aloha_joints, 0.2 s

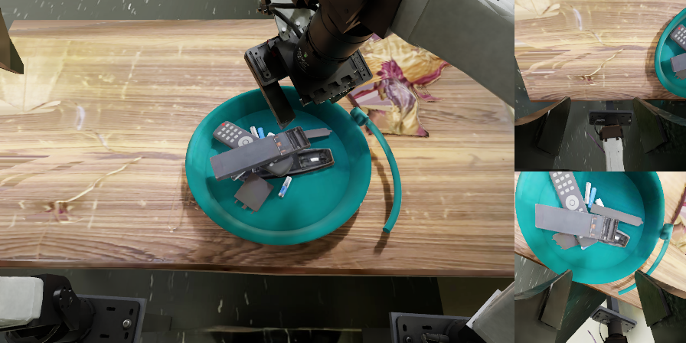R joints 42 107 108 -69 3 8, 305 -48 208, 32 21 -92, 54 -84 0, 87. L joints 12 86 111 -88 5 10, 276 357 317, 46 1 -89, 1 -100 -1, 87. Camera 7 -1 599, 43 5 -90, 5 -100 -2
[0.201, 1.509, 1.933, -1.530, 0.079, 0.167, 1.00, 0.727, 1.873, 1.889, -1.201, 0.059, 0.142, 1.00]

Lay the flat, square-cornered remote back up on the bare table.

[0.201, 1.509, 1.933, -1.530, 0.079, 0.167, 1.00, 0.753, 1.932, 1.960, -1.186, 0.066, 0.151, 1.00]
